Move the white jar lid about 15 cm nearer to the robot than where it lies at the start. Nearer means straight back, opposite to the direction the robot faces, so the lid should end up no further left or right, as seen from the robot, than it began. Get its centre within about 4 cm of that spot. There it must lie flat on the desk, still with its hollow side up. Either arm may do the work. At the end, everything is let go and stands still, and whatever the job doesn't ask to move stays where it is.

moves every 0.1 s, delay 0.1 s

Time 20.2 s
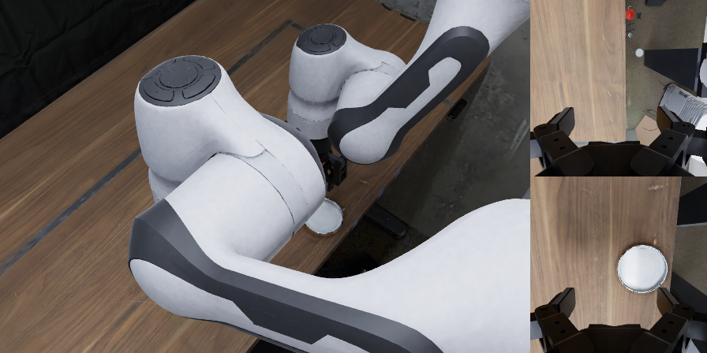C554 R520720408500600500578500438085e603579385 L481668334499600498577499436085e572585259

hold
hold
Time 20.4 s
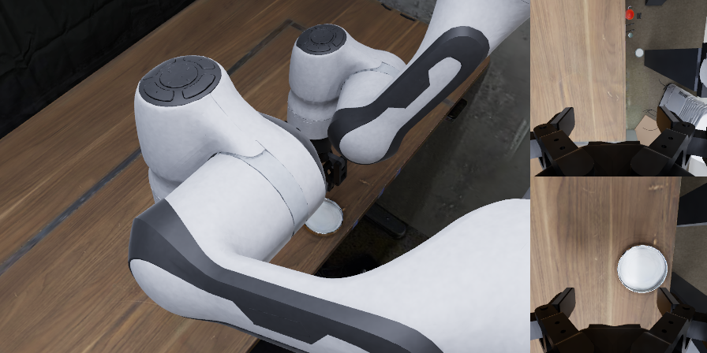C554 R520720408500600500578500438085e603579385 L481668334499600498577499436085e572585259

done
